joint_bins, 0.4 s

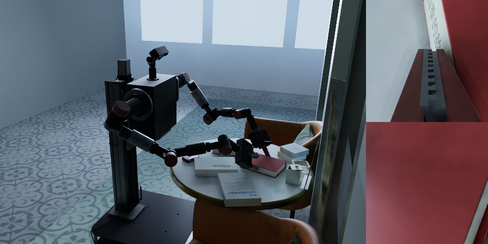R joints 147 -109 -110 -40 28 51 24, 628 91 53, 52 58 -62, 15 -78 -60, 70. L joints -122 -78 128 -86 -27 63 -18, 674 232 36, 55 -37 -75, -39 -91 17, 0. Torso joints 456. Base. Head 0 51. Camera 877 -1630 909, -35 87 -34, 93 37 0

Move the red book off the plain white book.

120 129 137 115 124 133 120 255 128 131 126 129 120 125 134 0 128 128 128 128 128 128
